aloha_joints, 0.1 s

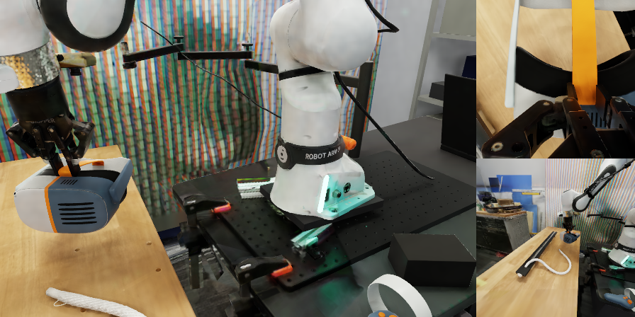R joints -9 0 3 -141 -17 134 -55, 436 -93 171, -13 -21 -97, -87 49 1, 26. Camera 423 545 442, -40 -82 -41, -90 44 0
[-0.166, -0.002, 0.044, -2.466, -0.299, 2.344, -0.956, 0.29]

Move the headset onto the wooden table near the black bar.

[-0.203, 0.140, 0.002, -2.381, -0.368, 2.413, -0.993, 0.00]
